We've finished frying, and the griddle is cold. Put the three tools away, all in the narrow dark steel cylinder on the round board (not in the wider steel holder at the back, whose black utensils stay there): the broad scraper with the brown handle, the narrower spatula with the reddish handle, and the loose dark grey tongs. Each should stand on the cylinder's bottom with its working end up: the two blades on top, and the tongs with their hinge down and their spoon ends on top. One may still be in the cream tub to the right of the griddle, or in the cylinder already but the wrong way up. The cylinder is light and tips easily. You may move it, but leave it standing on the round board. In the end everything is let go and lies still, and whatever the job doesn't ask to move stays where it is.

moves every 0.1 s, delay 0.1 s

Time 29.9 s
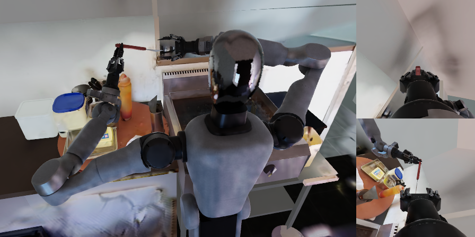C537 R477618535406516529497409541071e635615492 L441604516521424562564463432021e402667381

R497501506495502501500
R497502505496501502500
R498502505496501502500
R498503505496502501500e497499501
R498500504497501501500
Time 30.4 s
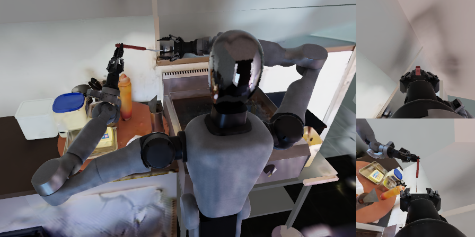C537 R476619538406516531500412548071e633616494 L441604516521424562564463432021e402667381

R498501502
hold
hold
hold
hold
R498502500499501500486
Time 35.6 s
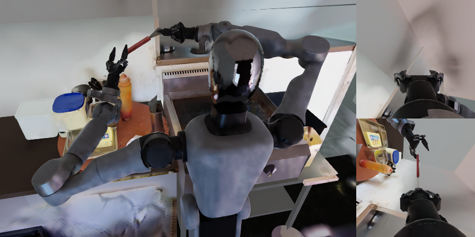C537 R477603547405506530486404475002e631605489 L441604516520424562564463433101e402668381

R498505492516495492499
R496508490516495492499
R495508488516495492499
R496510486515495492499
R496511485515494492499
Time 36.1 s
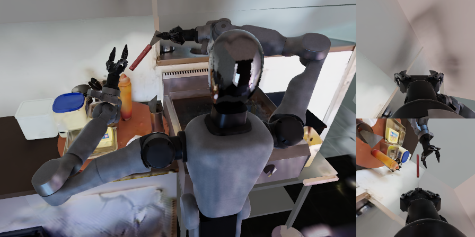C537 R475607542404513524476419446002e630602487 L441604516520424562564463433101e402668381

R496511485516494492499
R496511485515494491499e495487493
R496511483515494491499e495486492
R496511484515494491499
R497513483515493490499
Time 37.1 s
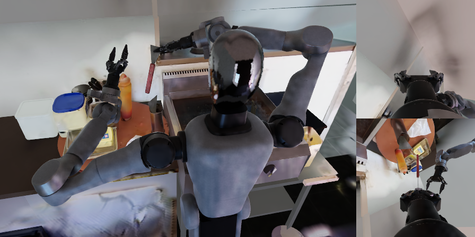C537 R473620526408537516474474407002e626591481 L441604516520424562564463433101e402668381

R497512483513494491499
R498511487511495492499
R498509489509495493499
R498505494505497497499
R499504496504499498499
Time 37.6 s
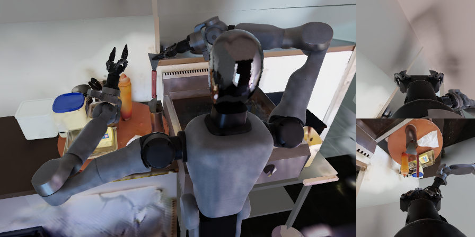C537 R472624520412545515480494402002e623587478 L441604516520424562564463433101e402668381

R499505496504498497499
R498505494505498497499
R498504496505498497499
R499504495504498497499
R499504495504498497499
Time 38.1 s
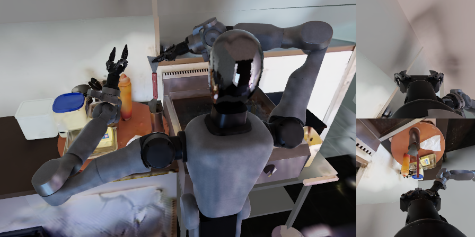C537 R472627518414548516483503401002e622586477 L441604516520424562564463433101e402668381

R499504496504498498499e496493494
R499503497e496494495
hold
hold
hold
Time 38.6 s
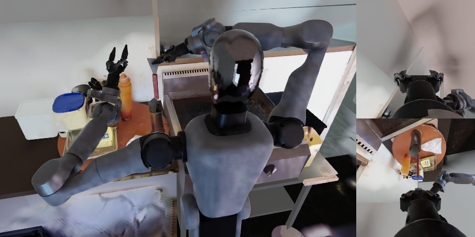C537 R471628517415549516485506401002e621584476 L441604516520424562564463433101e402668381

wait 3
R498508499
R497517498501498500499
R499530498
R500537499
R501537499
R501537500
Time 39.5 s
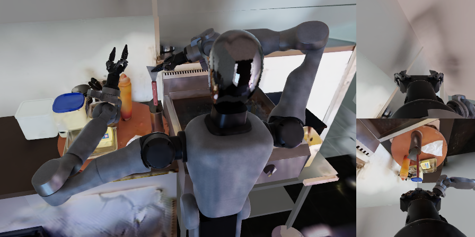C537 R470639516414549515487508401002e620587479 L441604516520424562564463433101e402668381

R500537500
R501537499
R500538498
R500538499
R500538498e490506509
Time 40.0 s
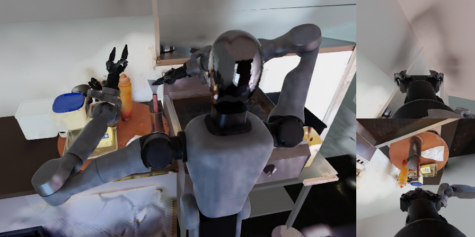C537 R470658516414549516487508401002e618592485 L441604516520424562564463433101e402668381

R500537499e489506509
R501538499
R501536500
R501523499
R501518499
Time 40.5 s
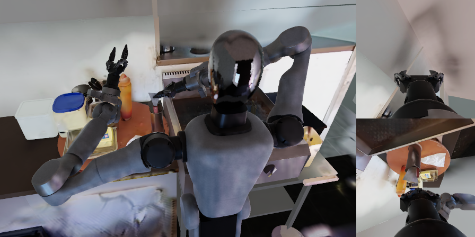C537 R470673516414549515487508401002e614595490 L441604516520424562564463433101e402668381

R500517500
R500520500
R500516500
R501512500
R501510500
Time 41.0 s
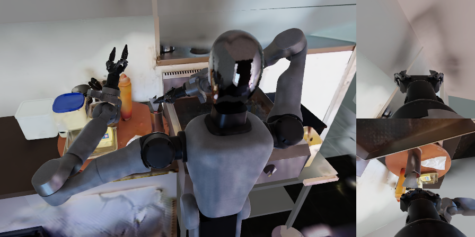C537 R470681517414549515487507401002e612598493 L441604516520424562564463433101e402668381

R500509500
R500508499
R500507500
R500507500
R500507500
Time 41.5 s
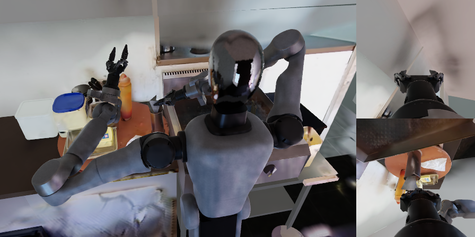C537 R470684517414549515487507401002e611600494 L441604516520424562564463433101e402668381

R500504500
R500502500
hold
hold
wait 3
R500500500500500500516
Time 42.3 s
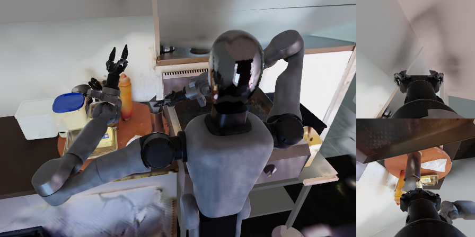C537 R470685517414549515487507401002e611600494 L441604516520424562564463433101e402668381

R500500500500500500516
R500500500500500500513
hold
hold
hold
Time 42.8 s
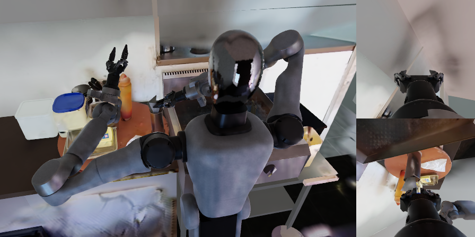C537 R470685517414549515487507401016e612600494 L441604516520424562564463433101e402668381

hold
R509495499
R517489497
R530480496500500500508
R538475494500500500508
R541473495500500500521
R541473493500500500517
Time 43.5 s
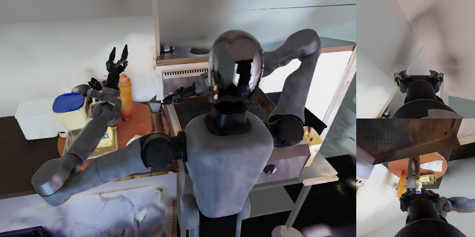C537 R485676514414550514487507401028e625597486 L441604516520424562564463433101e402668381

R525483497501500500512
R508494499
hold
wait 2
R503498502498504499500
R506496504497507497500
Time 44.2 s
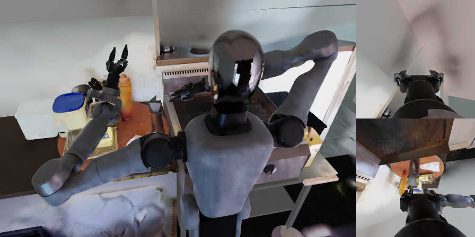C537 R492672514415551516485506401040e634595478 L441604516520424562564463433101e402668381

R509490506497511495500
R512487509496514494500
R512486508495515494500
R513487510495515494500
R513486510496515494500
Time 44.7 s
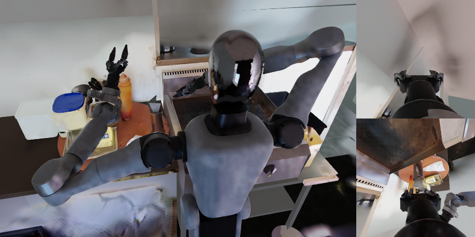C537 R498668518426560529463500407040e634589473 L441604516520424562564463433101e402668381

R513485512496516494500
R513484512496515494500
R514483514496515494500
R515482516495516494500
R514482517495516495500
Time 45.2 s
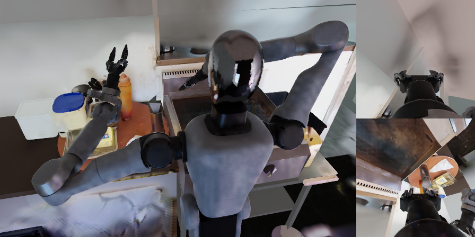C537 R507662524446573542435496424040e629580464 L441604516520424562564463433101e402668381

R507487512498509497500
R502494505
hold
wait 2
R504502507499503500500e499501502
R515509523497509499500e497503507
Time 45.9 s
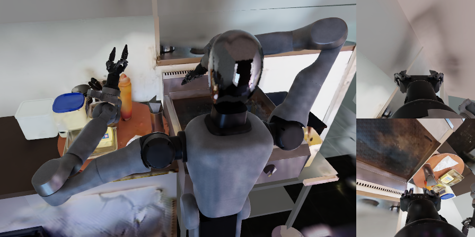C537 R509659528452576545428496430040e624577463 L441604516520424562564463433101e402668381

R531519543494517497500e494506515
R549530558490525494500e490509522
R567540564487530491500e488512528
R582549563485533489500e486516531
R595555555484535487500e485519534
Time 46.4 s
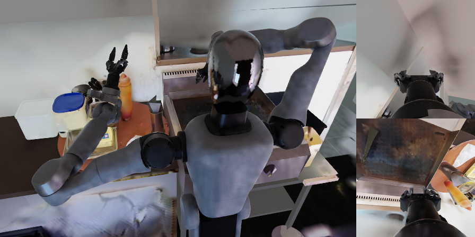C537 R538676554484589544405498470040e620582473 L441604516520424562564463433101e402668381

R602556542483535484500e485522534
R603552527483533483500e484525534
R598545514484530483500e485526531
R590537504485526483500e486526528
R577528498486521484500e487525525
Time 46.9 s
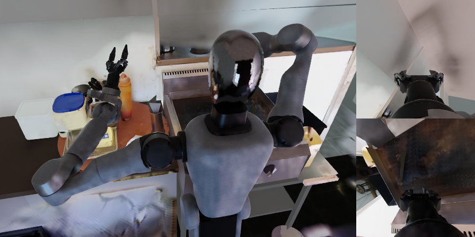C537 R589700564530595510406527522040e613593487 L441604516520424562564463433101e402668381

R561520495489517487500e489522520
R543512496492513491500e492517514
R525506497495507495500e495510508
R510502500499502498500e498504503
hold
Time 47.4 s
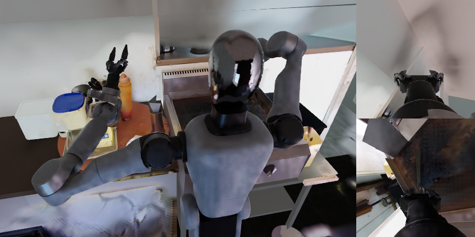C537 R609706561543590491417543534040e609600495 L441604516520424562564463433101e402668381

hold
hold
hold
R501505501498500500500
R502509500497500500500
R504516500494499499493
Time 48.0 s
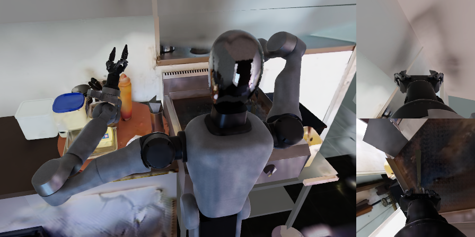C537 R609708561543590489417544533040e609602496 L441604516520424562564463433101e402668381

R505520500492499499493e486516513
R503514500495500500462e489510508
R503504501499500499465
R501500501501500500478
hold
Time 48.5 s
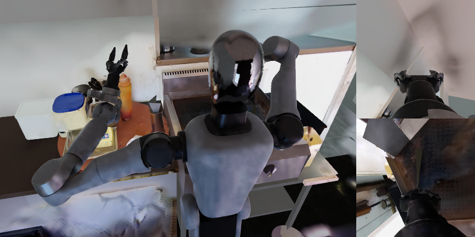C537 R610712561544588484417547529003e606606499 L441604516520424562564463433101e402668381

hold
hold
hold
R498490497503500499498
R497479495507500498498
R488469490509495501498
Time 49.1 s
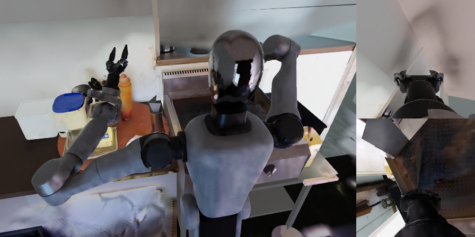C537 R609709560545589488417546532003e608601495 L441604516520424562564463433101e402668381

R479467486509492505498
R471469484508489509498
R468473485507487510498
R468475489506486511498e523479470
R468477493507486511498
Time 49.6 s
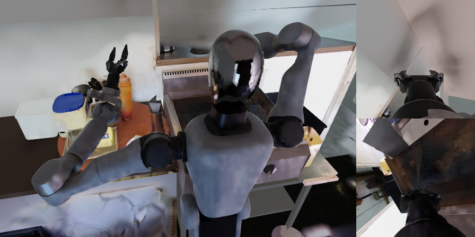C537 R597697555533594507407530522002e616588482 L441604516520424562564463433101e402668381

R471479497508487511498
R472481498509487511498
R481487498507490508498e530505486
R488492498505494505498e523507493
R492496499503496503498
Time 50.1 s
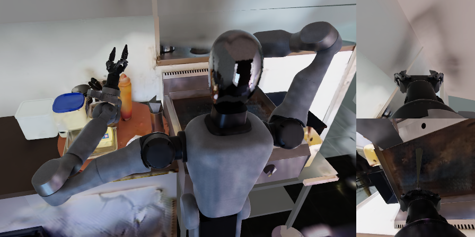C537 R584688554512596525401511505002e629585472 L441604516520424562564463433101e402668381

R493495500503496502498
R495495501503496502498
R495495500503497502498
R495495500503497502498
R495496501502497502498
